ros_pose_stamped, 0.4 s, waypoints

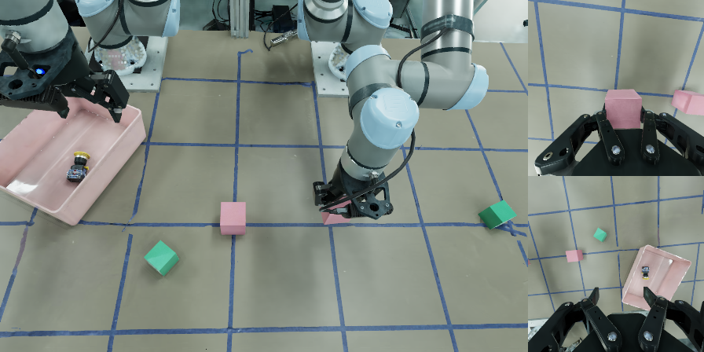R 482 -241 323, -4 1 -100, -8 -100 0, 87. L 554 225 125, 1 0 -100, 11 -99 0, 58. Camera 865 17 797, -49 6 -87, 2 100 6
right_pose: {position: {x: 0.4821, y: -0.2415, z: 0.3229}, orientation: {x: -0.999, y: 0.039, z: 0.021, w: 0.003}}
right_gripper: {position: 0.0868}
left_pose: {position: {x: 0.5541, y: 0.2246, z: 0.1250}, orientation: {x: 0.998, y: 0.055, z: 0.003, w: 0.002}}
left_gripper: {position: 0.0583}

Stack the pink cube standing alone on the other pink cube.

right_pose: {position: {x: 0.4820, y: -0.2415, z: 0.3229}, orientation: {x: -0.999, y: 0.039, z: 0.021, w: 0.003}}
right_gripper: {position: 0.0872}
left_pose: {position: {x: 0.5601, y: 0.0485, z: 0.1167}, orientation: {x: 1.000, y: 0.013, z: 0.002, w: 0.002}}
left_gripper: {position: 0.0187}
